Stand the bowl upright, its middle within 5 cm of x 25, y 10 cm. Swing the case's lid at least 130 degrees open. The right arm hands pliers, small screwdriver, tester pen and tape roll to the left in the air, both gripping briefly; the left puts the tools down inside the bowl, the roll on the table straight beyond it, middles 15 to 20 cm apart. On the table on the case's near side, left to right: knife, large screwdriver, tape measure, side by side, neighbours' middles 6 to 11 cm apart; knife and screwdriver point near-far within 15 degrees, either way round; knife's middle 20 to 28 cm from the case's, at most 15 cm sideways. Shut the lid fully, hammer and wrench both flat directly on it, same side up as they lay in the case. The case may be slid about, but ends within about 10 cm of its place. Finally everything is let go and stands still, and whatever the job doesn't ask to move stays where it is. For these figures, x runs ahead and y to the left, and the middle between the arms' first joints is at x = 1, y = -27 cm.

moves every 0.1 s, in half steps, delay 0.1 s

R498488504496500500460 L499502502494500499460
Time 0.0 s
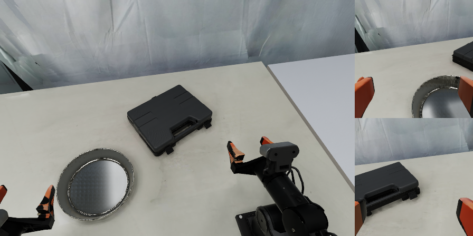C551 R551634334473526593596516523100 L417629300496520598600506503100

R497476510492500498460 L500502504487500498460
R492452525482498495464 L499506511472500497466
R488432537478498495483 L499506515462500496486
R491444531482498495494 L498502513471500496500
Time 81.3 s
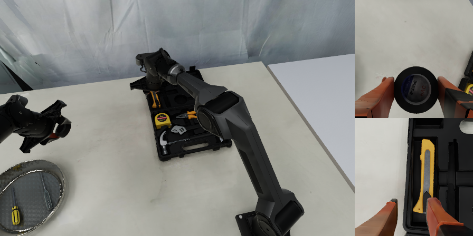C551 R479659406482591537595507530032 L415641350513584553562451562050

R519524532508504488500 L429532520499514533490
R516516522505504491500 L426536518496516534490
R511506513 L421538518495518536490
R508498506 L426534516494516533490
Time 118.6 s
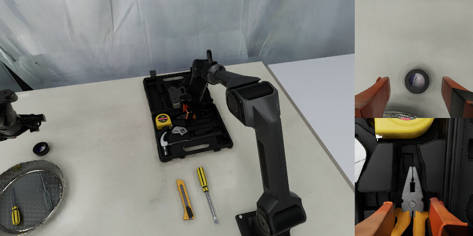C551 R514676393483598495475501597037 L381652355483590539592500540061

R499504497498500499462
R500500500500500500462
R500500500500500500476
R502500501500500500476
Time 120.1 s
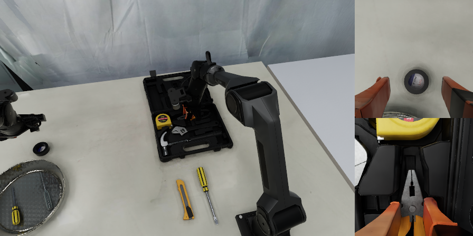C551 R514677392484598494475501597024 L381652355483590540592500540061

R492436516512500506490
R491426518514500507490
R486412511512504508490
R479404502508508511490
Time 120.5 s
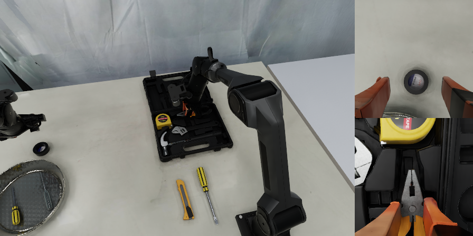C551 R513671393482598498475497597024 L381651355483590540592500540061

R462408483499520515490
R447418468493532521490
R454440472495526518490
R453446465490528520490
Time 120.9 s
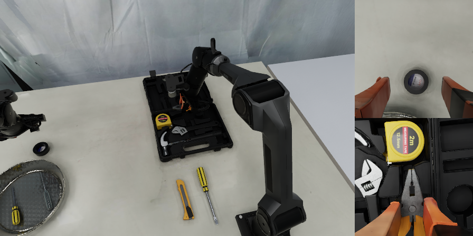C551 R508660390475597500485497599024 L381651355483590540592500540061

R449448458487532520490
R462456469489528517490
R458450467488530519490 L510494498502498496500
R451446459487532520490 L519488498504496493500
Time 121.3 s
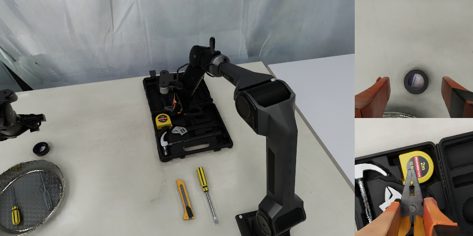C551 R502655383468595496499504600024 L381651355483590540592499540061

R462454469489526517490 L519490498503496495500
R463452472489526517490 L539478498509494487507
R462452469489528517490 L559468494513490480507
R465452468489528517490 L568464494514488478500
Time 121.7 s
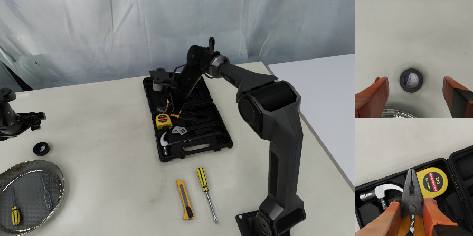C551 R496650376461592494512512598024 L384648355485589544590494542066

R463450467486528518490 L573460493515488474500
R461448466485528520490 L576462487515488472500
R463450467485528520490 L575464485513488471500
R465448464484528519490 L578462484514488469500
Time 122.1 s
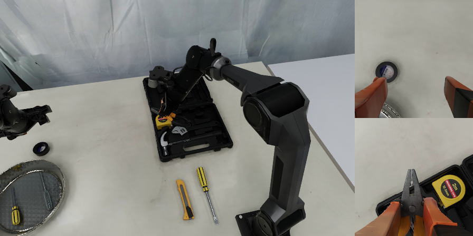C551 R492645370453588492525522594024 L395641354494585552586478546068

R465448464482528518490 L580460480512490468500
R466450465483528516490 L575464480511492470500
R467450463482528518490 L575464476510492467500
R468448461480528517490 L577464472511492465500
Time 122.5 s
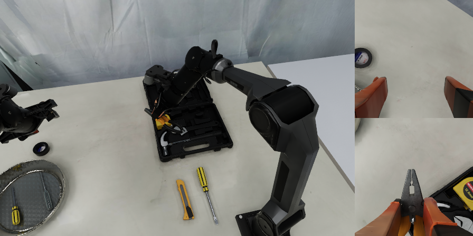C551 R487640363446584490537534587024 L407634351503580560578461548068

R471450465482526518490 L572468474509492469500
R471450465480526517490 L573466472508494466500
R470448462478526516490 L575464469508494463500
R473450466481524515490 L569468470506496467500
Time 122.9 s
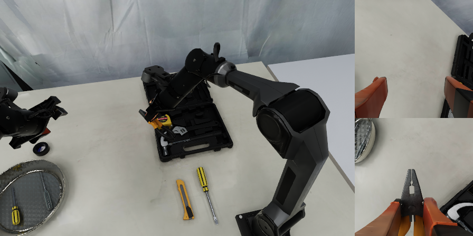C551 R483635356440579488545546576024 L417627347514574566567444548068

R474450462478524516490 L569468466507496465500
R475448460476524517490 L572466461505498464500
R479452467478522516490 L566470464504498466500
R478450464477524515490 L565468461503500463500
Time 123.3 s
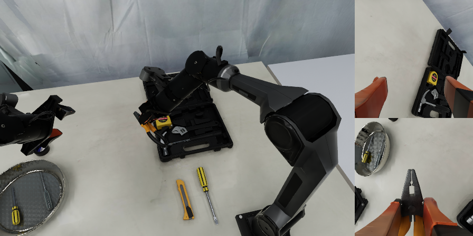C551 R480630348434574485551558563024 L428621342524566571554430546068

R478450460474524516490 L568468456504500462500
R480454465477522515490 L559472459501502467500
R481452463475522514490 L560472457500502464500
R482450461474524516490 L561470451500502462500
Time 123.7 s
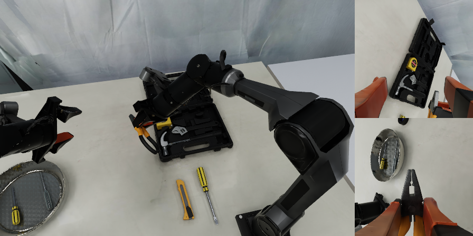C551 R477626342429568483555569548024 L437615336535557574540419544068

R486454466477520513490 L554474456499502466500
R485452463475520514490 L554472451499504463500
R486450461470522514490 L557470446500506462500
R488456467473518513490 L549476453499506468500
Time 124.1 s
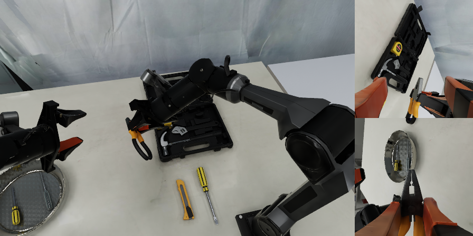C551 R475621335424562482556577531024 L445610329545548575523412542068

R489454465471518512490 L549474449496508464500
R489450461469520513490 L550470442495508461500
R491456469474518511490 L543476452496508469500
R491454464471518512490 L544476446495510466500
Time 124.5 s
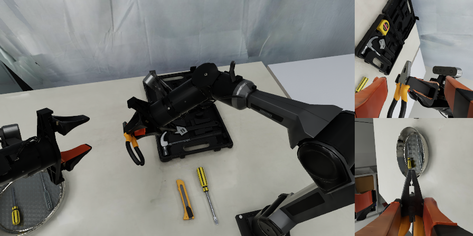C551 R474617328420556480555583512024 L452605321555537575506409540068

R493452461469518513490 L545474440495512461500
R493458470474516511490 L537478449494510468500
R495456466469516511490 L536476444493512465500
R495454461464518513490 L537472436491514461500
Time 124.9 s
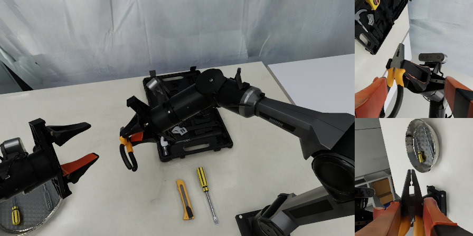C551 R473613322416550479552585494024 L457600313563526573491409541068

R497460471472514510490 L531480448493512470500
R498458470472514510490 L529480448491514469500
R499460472472512510490 L525480448492514471500
R499460472472512510490 L524482449492514471500
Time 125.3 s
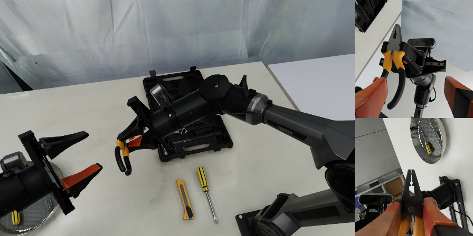C551 R473609317413544478549584476024 L461596304570514569476413542068

R500462473472512510490 L522484453491514473500
R501464476475510510490 L518488460491514478500
R501466480478510509490 L513488466492512480500
R499468484483508507490 L514492469494512486500
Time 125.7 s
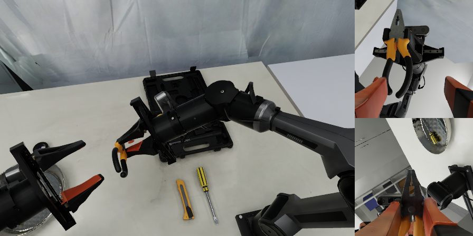C551 R473606313411539477545580461024 L464593298575506566466418546068

R498470486486506506490 L512494472495510488500
R498472490489506508490 L510496480496508491500
R499472488487506507490 L507496486496506491500
R500472487486506509490 L507496490496504494500
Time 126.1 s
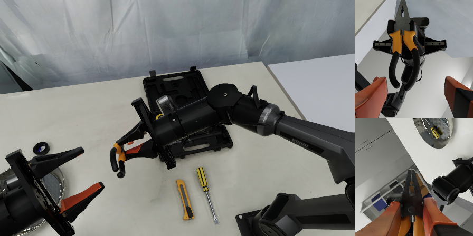C551 R473604310409536478542578453024 L465592294578502562463421549068

R501470485485506508490 L507498490496504494500
R501474489489504508490 L505498494
R500476496493502505490 L502502496
R498478499 L504502497
